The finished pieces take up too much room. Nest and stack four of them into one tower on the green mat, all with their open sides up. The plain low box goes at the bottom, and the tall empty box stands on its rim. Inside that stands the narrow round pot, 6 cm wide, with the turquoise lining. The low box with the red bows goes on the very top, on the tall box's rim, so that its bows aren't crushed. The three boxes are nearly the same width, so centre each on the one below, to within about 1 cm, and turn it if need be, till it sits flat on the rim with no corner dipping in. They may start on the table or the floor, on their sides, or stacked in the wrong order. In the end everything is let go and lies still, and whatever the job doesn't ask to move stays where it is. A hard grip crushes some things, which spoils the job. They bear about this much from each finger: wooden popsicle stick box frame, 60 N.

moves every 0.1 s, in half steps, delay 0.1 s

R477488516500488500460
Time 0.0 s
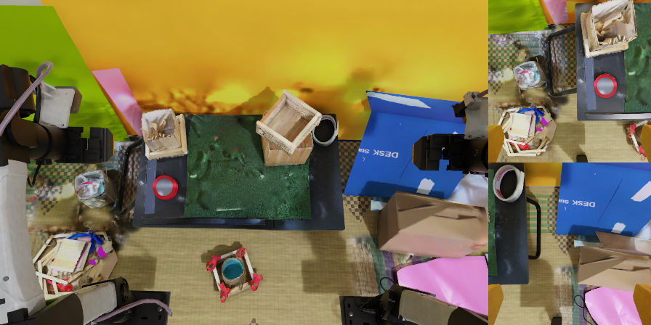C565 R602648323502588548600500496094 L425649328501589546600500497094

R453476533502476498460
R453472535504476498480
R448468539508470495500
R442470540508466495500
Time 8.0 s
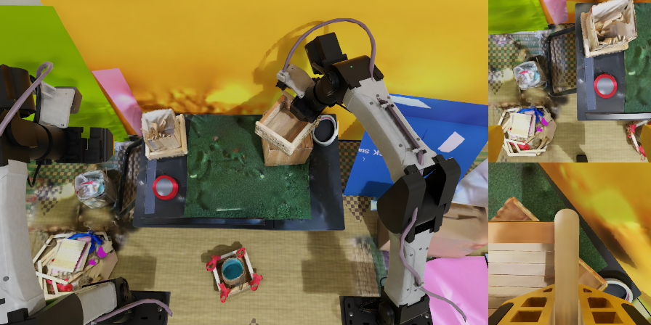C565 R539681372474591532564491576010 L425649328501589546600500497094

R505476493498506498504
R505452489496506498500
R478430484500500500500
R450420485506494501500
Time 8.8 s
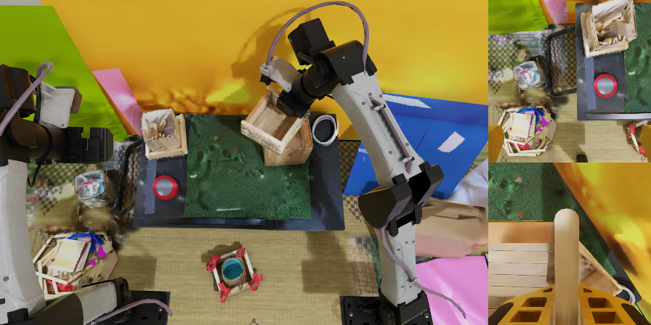C565 R529669367472591530558491581010 L425649328501589546600500497094

R432506487510476501500
R428510481510472501500
R423518475508470499500
R449514477504478498500
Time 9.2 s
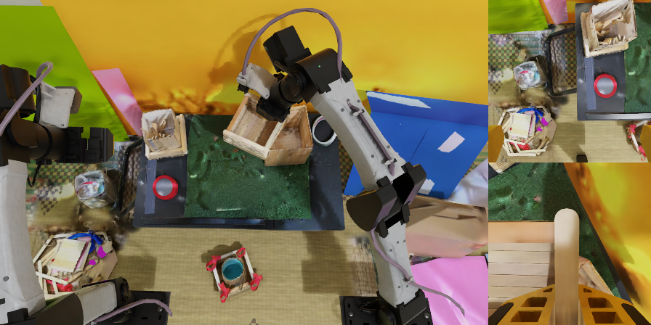C565 R515671365467589531545486588010 L425649328501589546600500497094

R448524479502478496500
R442532478500476496500
R429534475502470496500
R446520477502476498500
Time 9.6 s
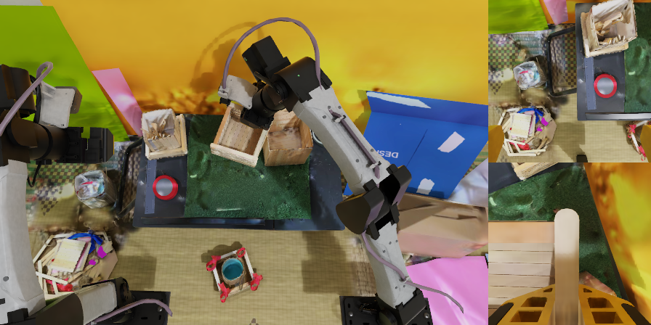C565 R505675362465589527533484593010 L425649328501589546600500497094

R463526467498478496500
R476536460495478492500
R479554452491476489500
R488532459493482491500
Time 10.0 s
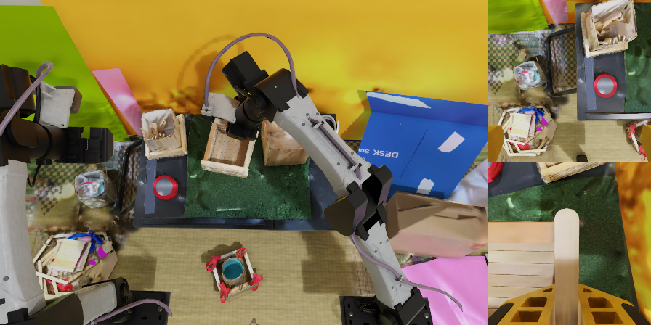C565 R498683357466592520520486597010 L425649328501589546600500497094

R493528467496482496500
R501544474496484496500
R511558471493484493500
R511530473498488496500
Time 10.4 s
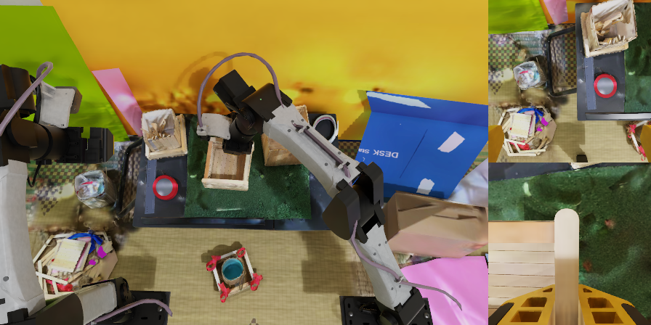C565 R496696352470595513511490599010 L425649328501589546600500497094

R504506483502490504500
R503494490505494506500
R503486492505496508500
R505482493505496506500
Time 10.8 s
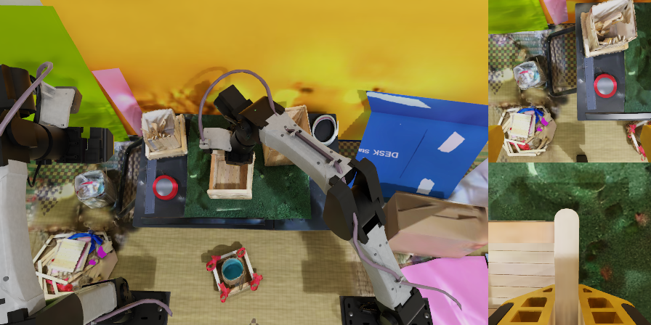C565 R497706350472596509506492599010 L425649328501589546600500497094

R505480493505498506500
R504476496505498508500
R506476495505498506500
R506474495505498506500
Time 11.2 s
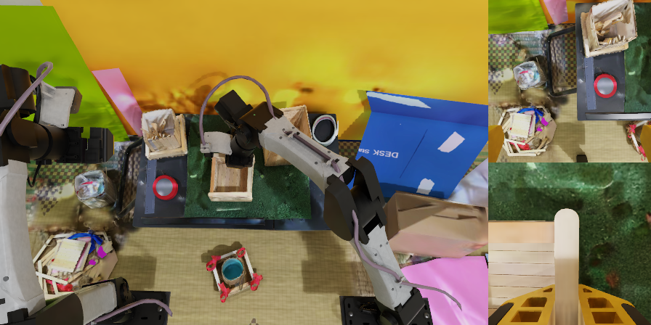C565 R497710350472596509505492600010 L425649328501589546600500497094

R506474497505500506500
R506474497503500506500
R506468497503500506500
R504466498505500506500
